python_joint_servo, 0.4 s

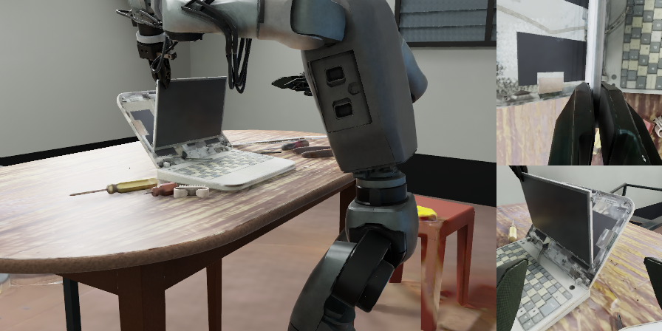R joints 7 -38 -34 -5 44 4 74, 232 -238 176, 68 73 -5, 73 -68 -1, 81. L joints -102 50 -63 15 -17 43 -82, 345 67 193, 9 -38 -92, -99 6 -12, 5. Camera -323 907 253, 48 -85 -21, -87 -49 0
right.servo_j([0.118, -0.666, -0.597, -0.087, 0.765, 0.065, 1.292])
right.gripper.move(0.081)
left.servo_j([-1.772, 0.864, -1.101, 0.258, -0.302, 0.753, -1.423])
left.gripper.move(0.005)

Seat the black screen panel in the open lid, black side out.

right.gripper.move(0.082)
left.servo_j([-1.776, 0.846, -1.140, 0.334, -0.338, 0.700, -1.423])
left.gripper.move(0.000)
